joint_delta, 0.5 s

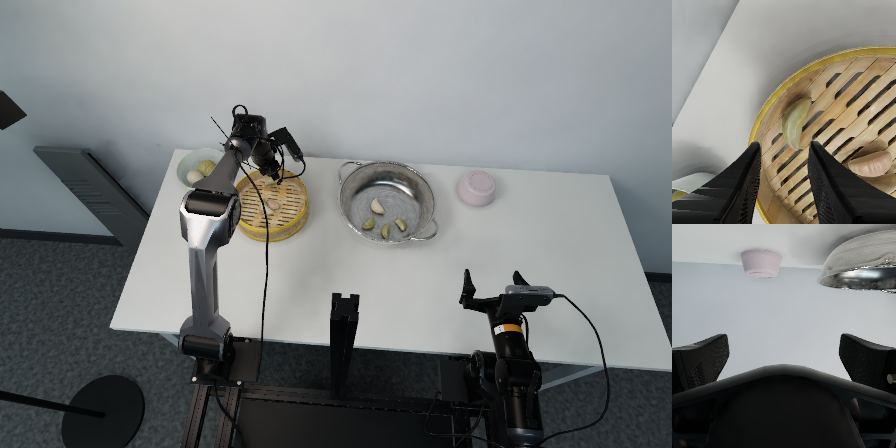R joints -1 2 -1 2 17 -4, 186 -297 187, 97 1 -25, -3 100 -4, 99. L joints -5 125 -108 -2 62 51, 504 262 112, 26 0 -96, -79 -58 -21, 31. Camera -188 26 981, 52 3 -86, 8 -100 1

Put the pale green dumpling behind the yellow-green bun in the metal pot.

L502512504505499496499
